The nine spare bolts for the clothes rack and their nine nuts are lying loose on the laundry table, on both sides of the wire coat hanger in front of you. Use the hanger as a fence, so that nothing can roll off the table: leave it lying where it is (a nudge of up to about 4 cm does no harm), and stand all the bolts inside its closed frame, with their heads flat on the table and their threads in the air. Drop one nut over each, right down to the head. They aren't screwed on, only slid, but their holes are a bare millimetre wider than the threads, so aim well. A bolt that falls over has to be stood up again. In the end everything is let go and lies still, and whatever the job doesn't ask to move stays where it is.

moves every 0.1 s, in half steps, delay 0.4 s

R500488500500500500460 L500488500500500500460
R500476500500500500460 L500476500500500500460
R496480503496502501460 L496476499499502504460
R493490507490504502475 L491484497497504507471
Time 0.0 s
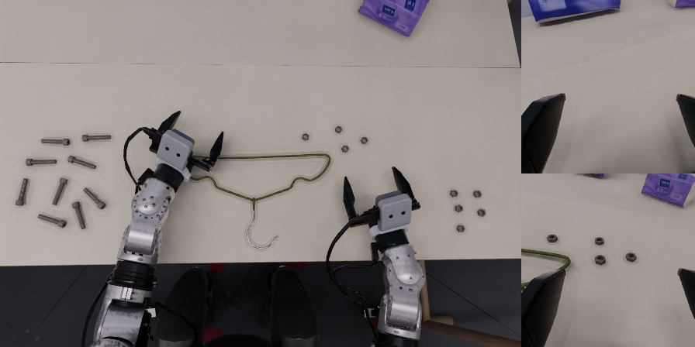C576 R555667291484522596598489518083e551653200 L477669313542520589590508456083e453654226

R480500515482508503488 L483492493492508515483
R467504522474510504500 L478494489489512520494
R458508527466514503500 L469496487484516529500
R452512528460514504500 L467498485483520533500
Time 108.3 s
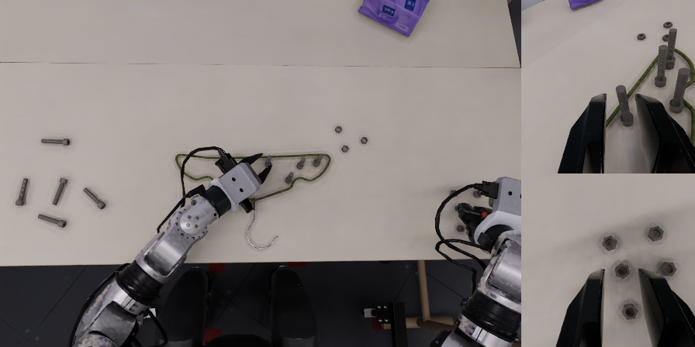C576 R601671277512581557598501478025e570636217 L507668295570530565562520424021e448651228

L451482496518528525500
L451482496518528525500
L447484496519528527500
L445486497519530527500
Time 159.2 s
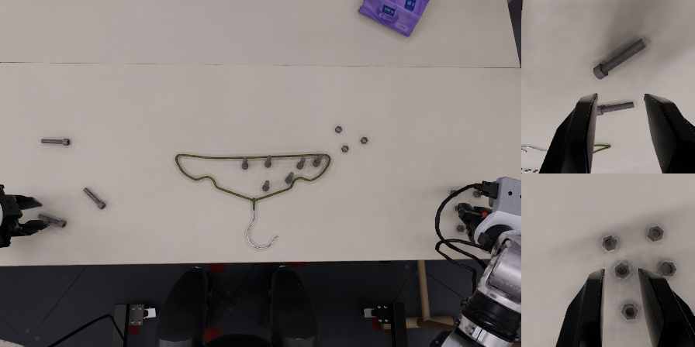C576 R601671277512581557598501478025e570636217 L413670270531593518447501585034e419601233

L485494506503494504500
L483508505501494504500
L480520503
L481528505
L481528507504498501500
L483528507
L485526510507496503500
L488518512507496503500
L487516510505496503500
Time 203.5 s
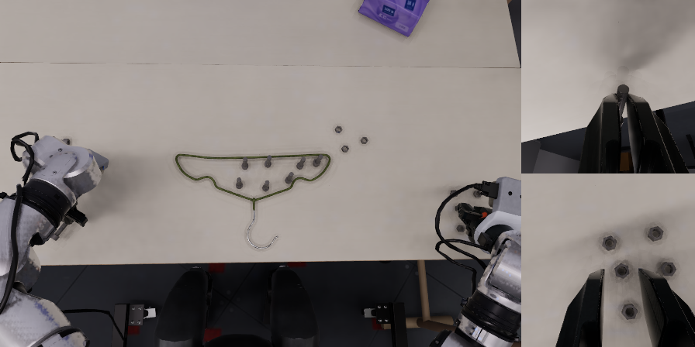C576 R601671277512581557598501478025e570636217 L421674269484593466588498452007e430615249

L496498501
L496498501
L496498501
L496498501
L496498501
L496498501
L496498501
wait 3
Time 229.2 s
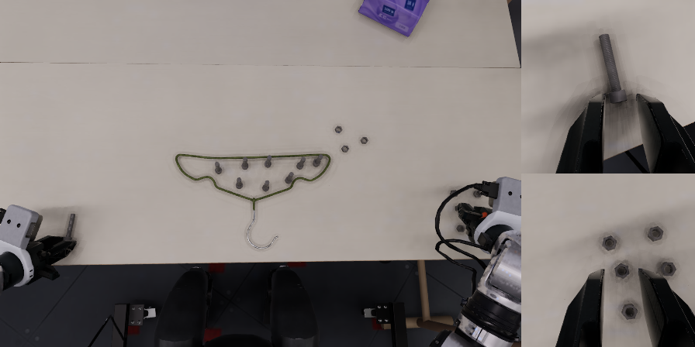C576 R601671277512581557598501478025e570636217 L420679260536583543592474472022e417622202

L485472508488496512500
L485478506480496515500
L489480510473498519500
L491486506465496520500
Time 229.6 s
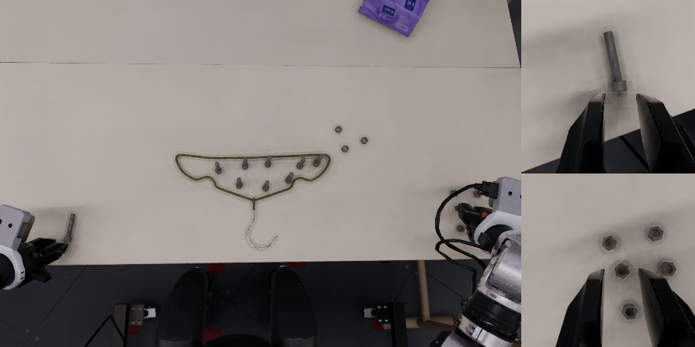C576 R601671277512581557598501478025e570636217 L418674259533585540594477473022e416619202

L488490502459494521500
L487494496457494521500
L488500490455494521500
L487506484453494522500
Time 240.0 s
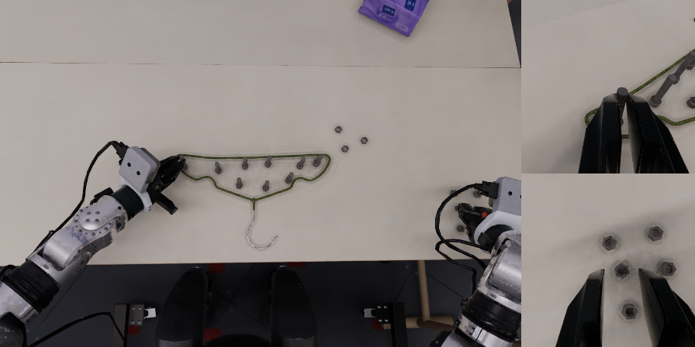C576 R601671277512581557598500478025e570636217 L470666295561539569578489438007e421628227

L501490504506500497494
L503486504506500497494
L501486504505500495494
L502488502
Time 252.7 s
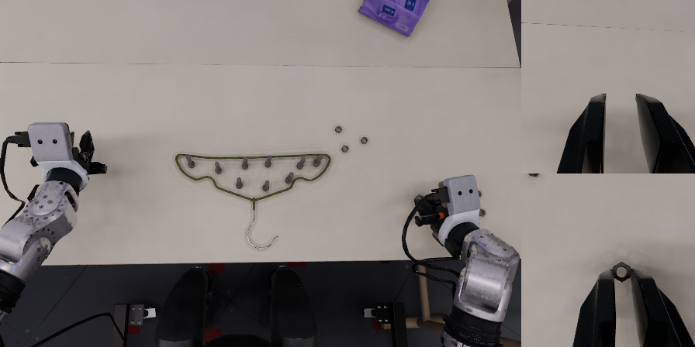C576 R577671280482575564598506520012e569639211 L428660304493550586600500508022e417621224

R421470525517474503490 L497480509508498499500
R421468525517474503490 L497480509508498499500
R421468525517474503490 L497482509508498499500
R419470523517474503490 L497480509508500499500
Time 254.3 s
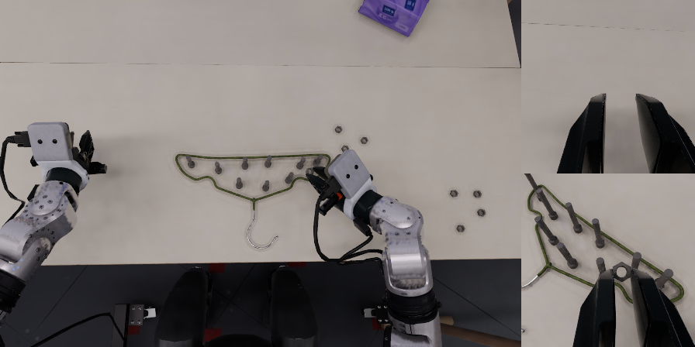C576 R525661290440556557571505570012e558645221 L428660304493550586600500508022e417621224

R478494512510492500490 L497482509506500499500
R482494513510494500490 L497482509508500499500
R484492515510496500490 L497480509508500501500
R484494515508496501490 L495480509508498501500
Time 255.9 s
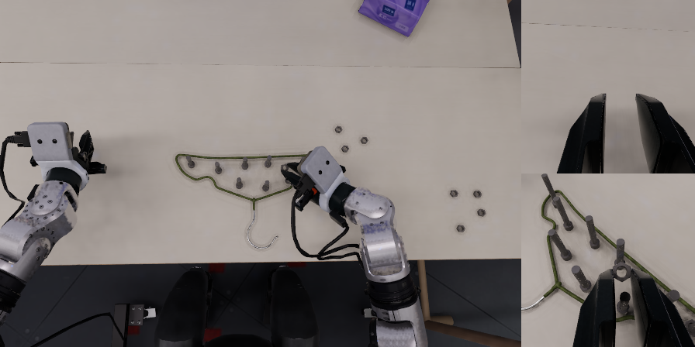C576 R516665292434553553565504576012e554646224 L427660304493550586600500508022e417621224

R493482509508496501490 L499482508508500499500
R495484507506498501490 L497482509508500499500
R497488505 L497482509506498499500
R498492502 L497482509506498499500
R498492502 L497482509506498499500
R498494502 L497482509508500501500
R498494502 L497482509508500501500
R498494502 L497480509508498499500
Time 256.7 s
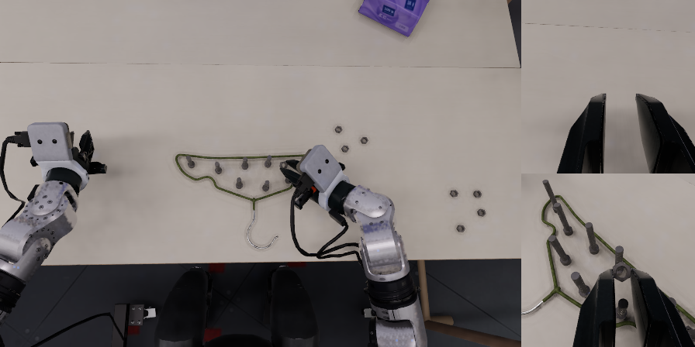C576 R515663293434552554564502577012e554646224 L428660304493550586600500508022e417621224

R498494502 L497482509508498499500
R499494504 L497482509506498499500
R498494502 L497482509508500499500
R500494502 L497482509506500499500
R501494504 L497482509508498499500
R501494504 L495480509508498501500
R500494502 L497480509508498501500
R501494504 L497480509508498499500
R493498509 L497480509508498499500
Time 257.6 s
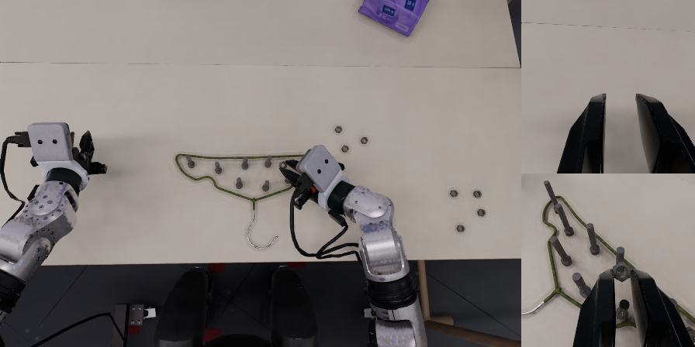C576 R515663293434552554564502577012e554646224 L428660304493550586600500508022e417621224

R486502512 L500480510508500499500
R482504515 L498480511508500499500
R486504512 L497480509508500499500
R488504512 L497480509508498499500
R489506510 L495480509508498501500
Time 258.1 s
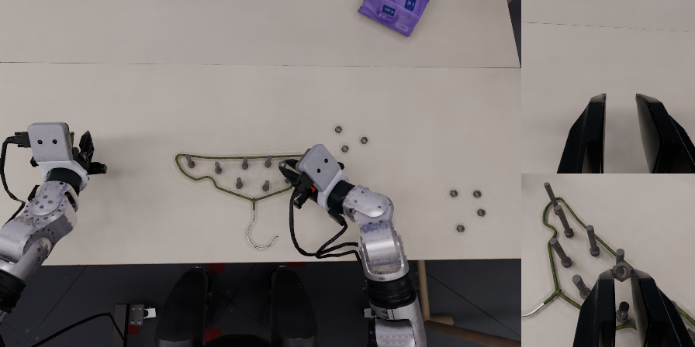C576 R514663293434551554564502577012e554646224 L427660304493550586600500509022e417622224

R489504510 L498480511508498501500
R491504508 L498480511508500499500
R491504508 L498480511508500499500
R493502505 L497480509506500499500
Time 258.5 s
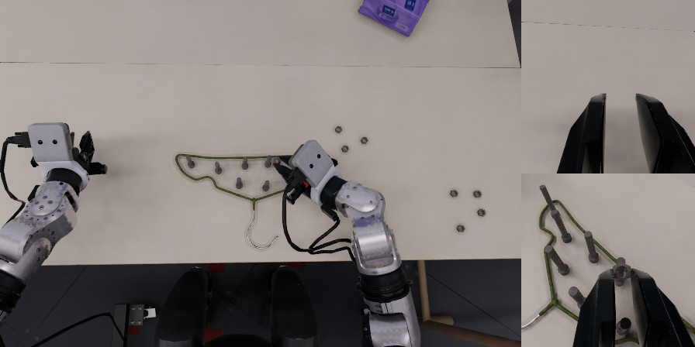C576 R512664295434552554564503576012e552646226 L428661304493551586600500508022e417622224

R495498505 L495480509506498501500
R497496505 L495480509506498501500
R496494503 L497482509508498499500
R496494503 L497482509508498499500
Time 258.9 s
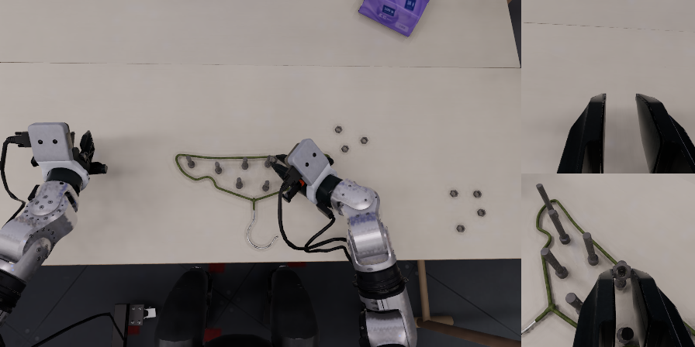C576 R511666296434552554565503576012e551646227 L428660304493550586600499508022e417622224

R496494503 L498480511508498499500
R496494503 L497480509508498499500
R496494503 L497482509508500499500
R496494503 L500480510508500499500
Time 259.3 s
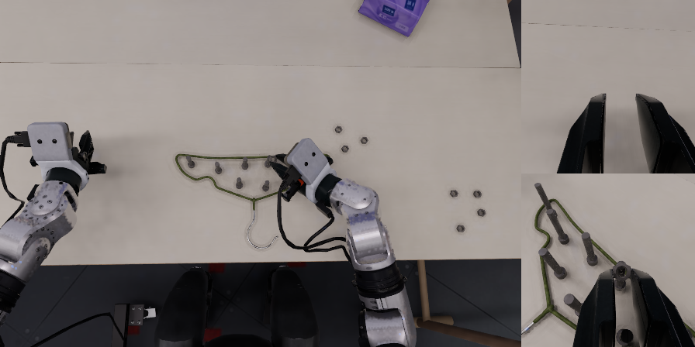C576 R511666296434552554565503576012e551646227 L427660304493551586600500508022e417621224

R496494503 L498480511508500499500
R498496500 L497482509508498499500
L497480509508498501500
L497482509508498501500
L497482509508498499500
L499482508508500499500
L499482508506500499500
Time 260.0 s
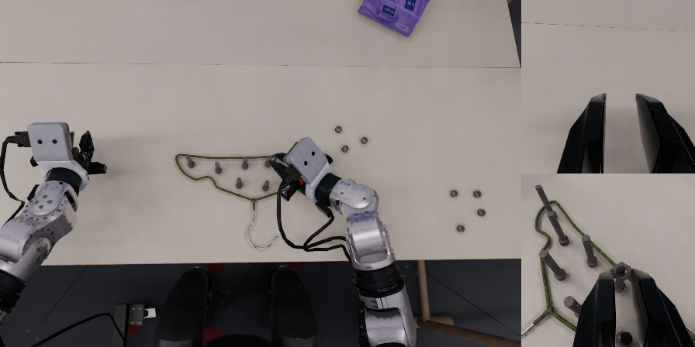C576 R510665296434551554564502577012e551646227 L428660304493550586600500508022e417621224

L497482509506498499500
L497482509506498499500
L497480509508500499500
L498480511508500501500
L498480511508500501500
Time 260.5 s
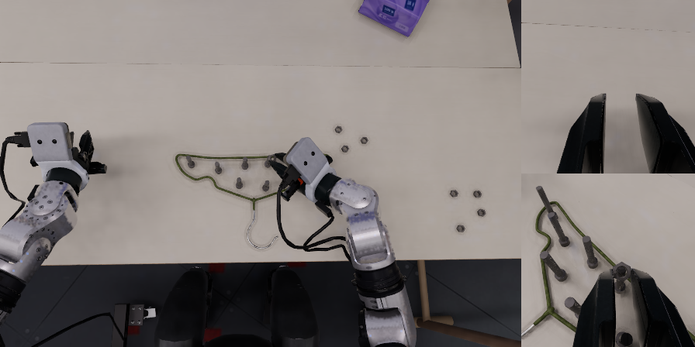C576 R510665296434551554564502577012e551646227 L427660304493550586600500508022e417622224

L498480511508498501500
L497480509508498499500
L497480509508498499500
L497480509508500499500
R496504503 L499480508508500499500
R493508505 L497480509508500499500
R493510507 L497480509508498499500
R493508507 L497480509508498499500
R495506505497500494490 L498480511508498501500
R496506503494500491490 L498480511508500501500
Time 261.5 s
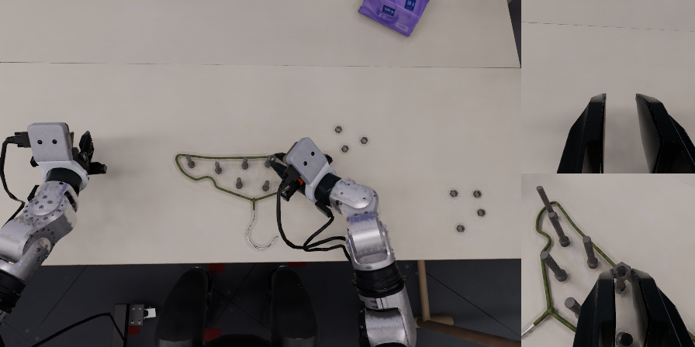C576 R510666296434551554564502577012e550646227 L427661304493551586600500508022e417622224

R500506500488500486490 L497480509508500499500
R502506498485500482490 L499482508506500499500
R504506497480500477490 L497480509506498499500
R503508495477500473490 L497480509508498501500
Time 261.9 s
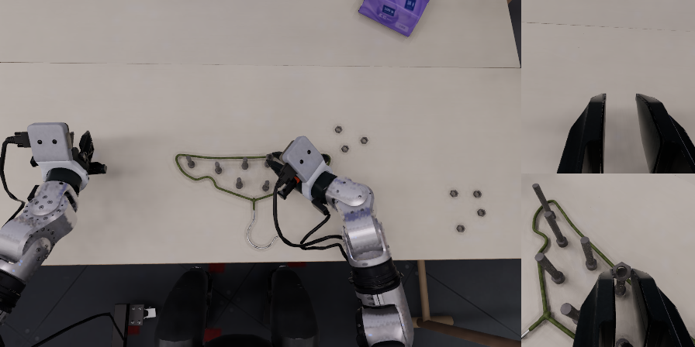C576 R509667297434553554564501577012e550645228 L427660304493550586600500508022e417622224

R503510495475502472490 L497480509508498501500
R505514495473502470490 L498480511508500501500
R505514495478502479490 L499482508508500499500
R505514495486502490490 L499482508506500499500
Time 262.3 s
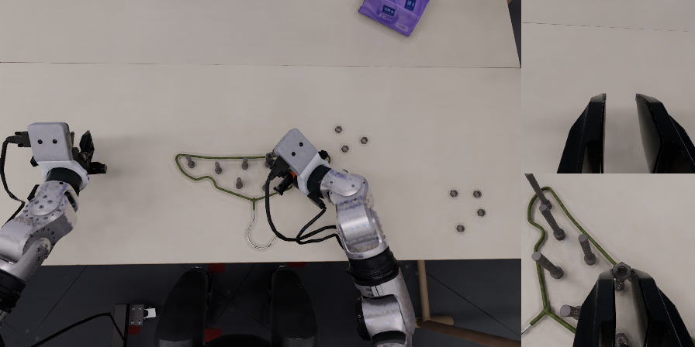C576 R509667298440564549564500577012e549642233 L427660304493551586600500508022e417622224

R505512495493504497490 L497482509508498499500
R505512495495504497490 L497482509506498499500
R505512495495504497490 L497482509508500499500
R505512495 L497482509508500499500
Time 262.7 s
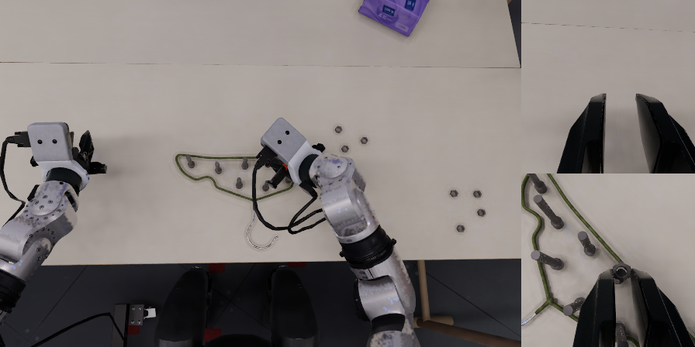C576 R509667298450576541563500578012e547637240 L427660304493550586600500509022e417622224

R505512495 L497480509508500501500
R505512495 L495480509508498499500
R505510495 L495480509506498499500
R505510495 L497480509506498499500
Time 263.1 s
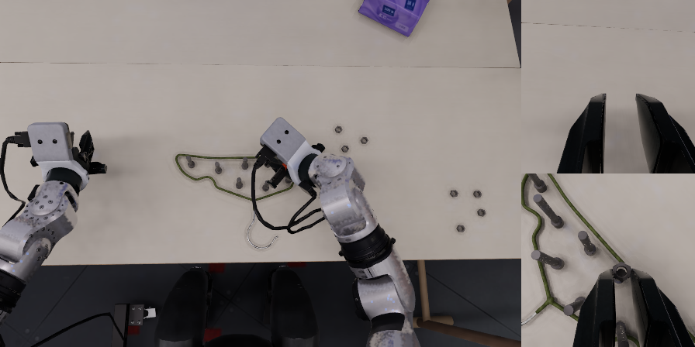C576 R509667298450577541563500578012e547636240 L428660304493550586600500508022e417622224

R505510495 L495480509506498501500
R503510495 L498480511508498501500
R503510495 L498480511508500501500
R503510495 L500480510508500499500
R503510495 L500480510508500499500
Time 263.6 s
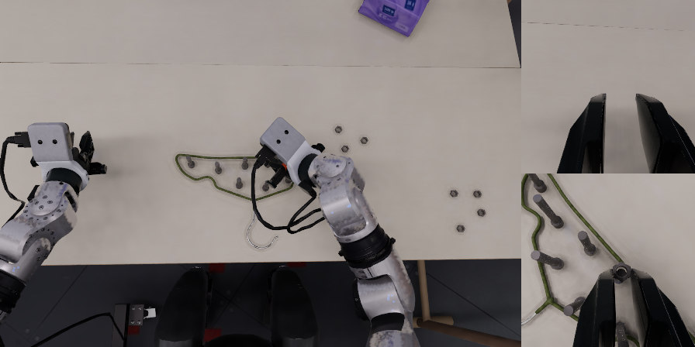C576 R509667298450577541563499578012e547636240 L427661304493551586600500508022e417621224

R503510495 L498480511508498499500
R503510495 L498480511508498499500
R505510495 L498480511508500499500
R505510495 L497482509508500499500
R505510495 L497480509508498501500
R505510495 L495480509508498501500
R505510495 L497482509506498499500
R505510495 L499482508508500499500
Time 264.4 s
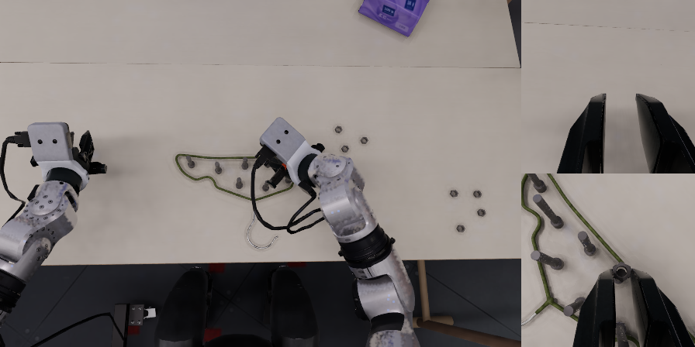C576 R509667298451577541563499578012e547636240 L428660304493551586600500508022e417622224

R503510495 L499482508508500499500
R505510495 L498480511508500499500
R505506495496502501490 L498480511508498499500
R505500495498502502490 L497482509506498499500
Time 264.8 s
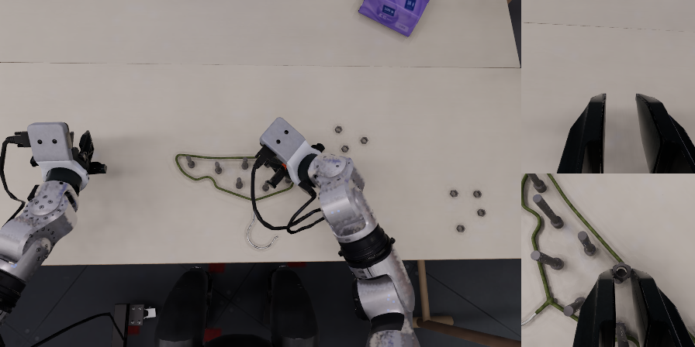C576 R509667298451577541563499578012e547636240 L427660304493550586600500509022e417622224

R507498495 L497480509506498501500
R507494495501502504490 L497482509508500501500
R506486497508502513490 L498480511508500501500
R504478497516500522490 L500480510508500499500
R508470497523500529490 L497482509506500499500
R512462496527500532490 L497482509508500499500
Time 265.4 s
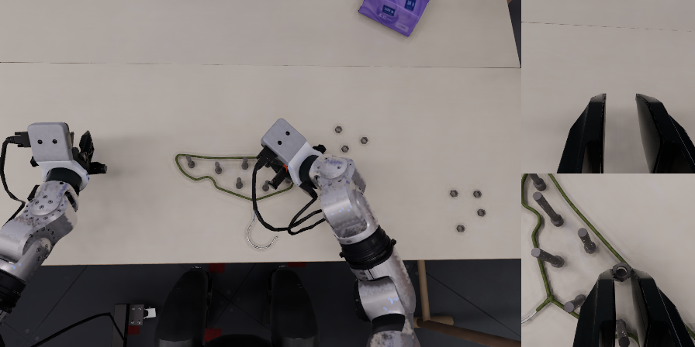C576 R509667297451577541564500577012e548637239 L427660304493551586600500509022e417622224

R517462491525500528490 L497482509506498499500
R517466491520498521490 L495482509508498501500
R517472491517498516490 L497482509506498499500
R513480492512498512490 L497482509508498501500
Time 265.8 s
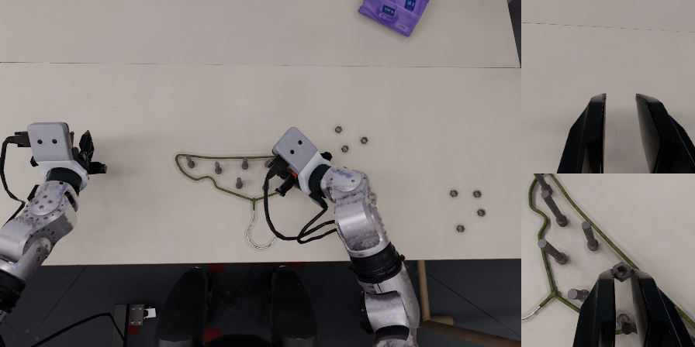C576 R511666295443568546564502577012e550641234 L428660304493550586600500508022e417622224

R511482492510500511490 L497482509506498499500
R509484494508500509490 L497480509508500499500
R502490500505500507490 L497482509508500499500
R495498505 L497480509508500501500
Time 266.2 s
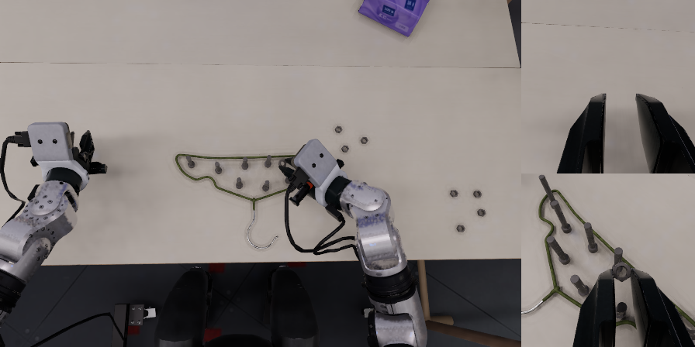C576 R515663293437557552564501576012e554644227 L428660304493550586600500508022e417621224

R491502508 L496480511508498501500
R495502505 L497480509508498499500
R496500503 L497482509506498499500
R498496502 L498480511508500499500
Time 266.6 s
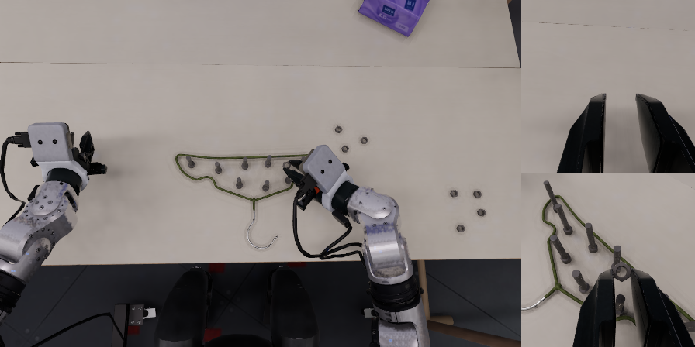C576 R516661292435553554564501576012e555645224 L428661304493551586600500508022e417622224

R498496502 L497482509508500501500
R498496502 L497480509508500501500
R498496502 L495480509506498501500
R498496502 L495482509506498501500
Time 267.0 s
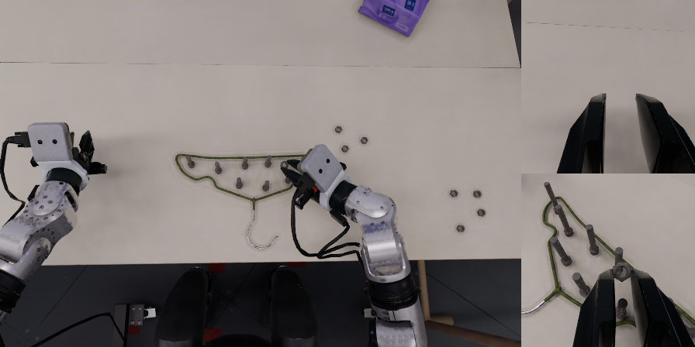C576 R515662293434552554564502577012e554646224 L428660304493550586600500508022e417622224

R498496502 L497482509506498499500
R498496500 L497482509508498499500
L497482509508500499500
L498480511508500501500
L497480509508498499500
L495482509506498499500
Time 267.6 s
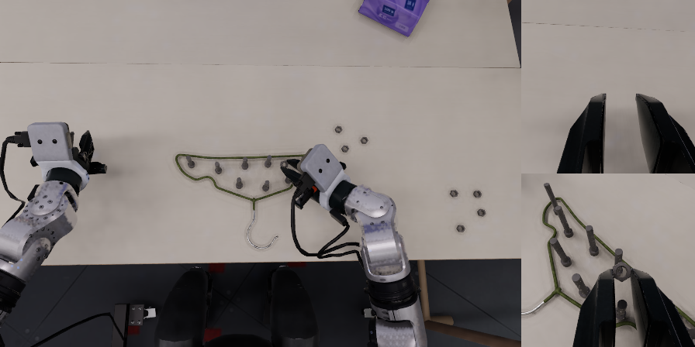C576 R515662293434552554564502577012e554646224 L428660304493550586600500508022e417621224

L497482509508498499500
L497482509508500501500
L497480509508500501500
L497482509506498499500
L495482509506498501500
L497482509506498499500
L497482509508500501500
L497482509508500499500
L497480509508500499500
L495482509506498499500
L495482509506498501500
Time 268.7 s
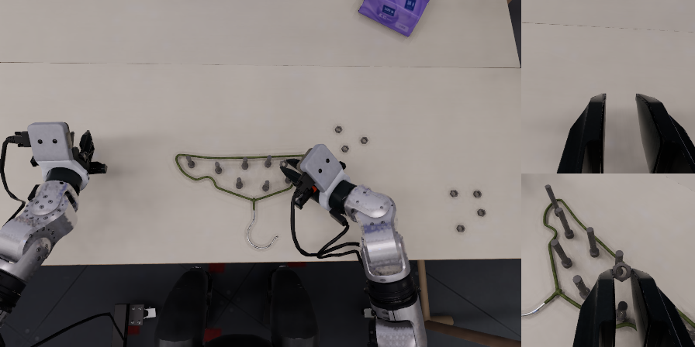C576 R515662293434551554564501577012e554646224 L428660304493550586600500508022e418622224

L495482509506498501500
R493506507 L495482509508498501500
R485510510 L497482509508498499500
R484514515 L497482509508498499500
R486512512 L497482509506500499500
R491508509 L497482509506500499500
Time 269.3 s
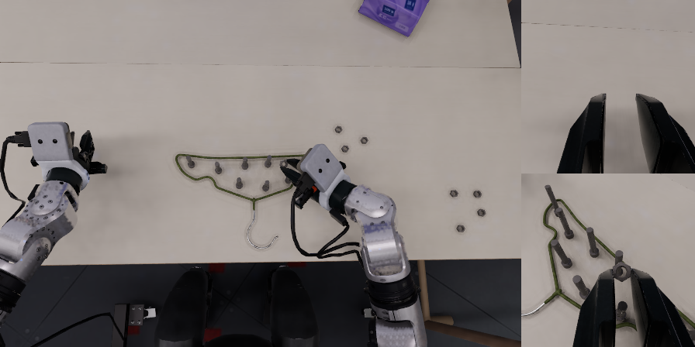C576 R515662293434551554564502577012e554646224 L428660304493550586600500508022e417622224

R493508509 L497482509506498499500
R491508509 L495482509508498501500
R491508509 L495482509508498501500
R491506508 L497480509508500501500
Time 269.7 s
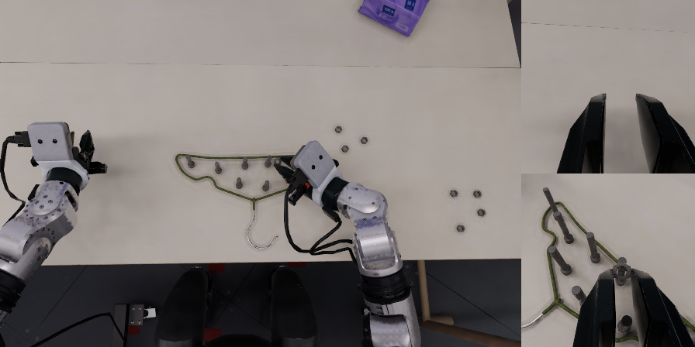C576 R512664294433551554564503576012e552646226 L428660304493550586600500508022e418622224

R493506507 L497482509506498499500
R495504507 L497482509506498499500
R499502504 L497484509506498499500
L497482509508500499500
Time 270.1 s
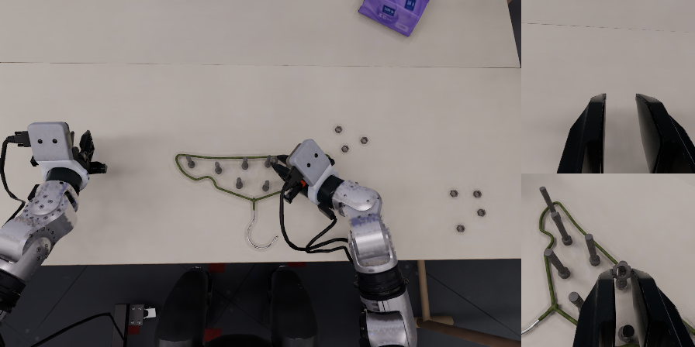C576 R511665295433551554564503576012e551646226 L428660304493550586600500508022e417622224

L497482509508500501500
L497482509508500499500
L497482509508498499500
L497482509506498499500
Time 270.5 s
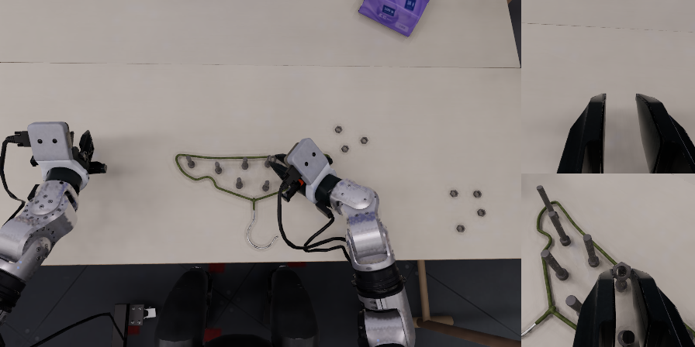C576 R510666296433551554565503576012e550646227 L427660304493550586600500508022e417621224

L495482509506498499500
L497482509506498499500
L495482509508498501500
L495480509508500501500
L497480509508500501500
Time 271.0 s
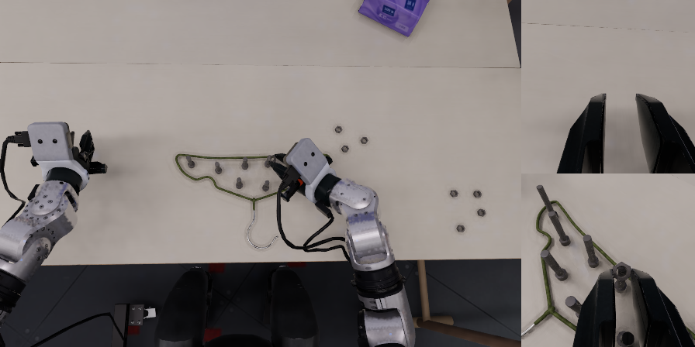C576 R510666296433551554564502577012e550646227 L428660304493550586600500508022e417622224

L497482509508498499500
L497482509508498499500
L497482509508498499500
L497482509506500499500
L497482509506500499500
L497482509506498499500
L495482509508498501500
L495482509508498501500
L497480509508500501500
L497482509506500499500
L497482509506498499500
L497482509506498499500
L497482509508498501500
R496502503 L497482509508500501500
R493506505 L497482509508500499500
R491508506 L497482509508500499500
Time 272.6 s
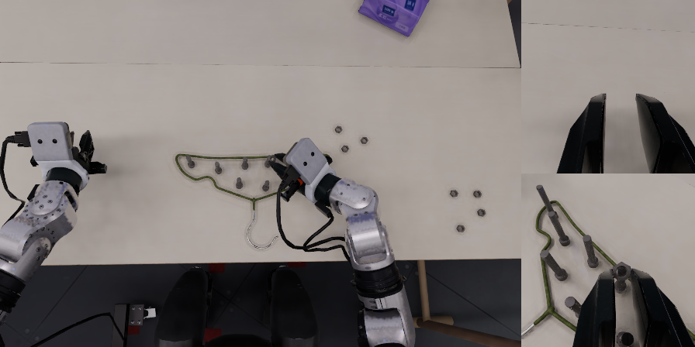C576 R510666296434551554564502577012e550646227 L428660304493550586600500508022e417621224

R493508505 L497482509506498499500
R496506503497500494490 L495482509506498501500
R498506500494500491490 L495482509506498501500
R500508498488500486490 L495482509508498501500
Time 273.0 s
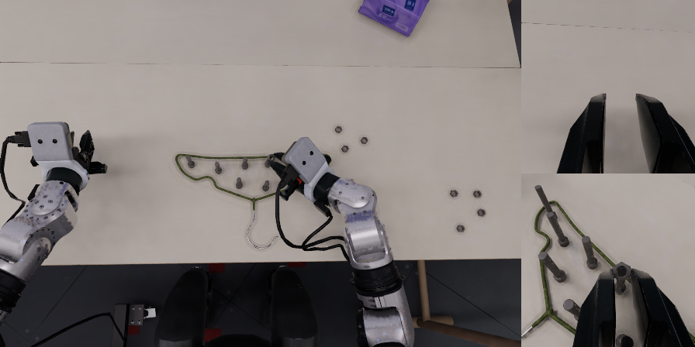C576 R510666297434551554564502577012e550646227 L428660304493550586600500508022e418622224

R502506498485500482490 L497482509508498499500
R503506495480500477490 L497482509508500499500
R505510493477500473490 L497482509506500499500
R503512493475500472490 L497482509506498499500
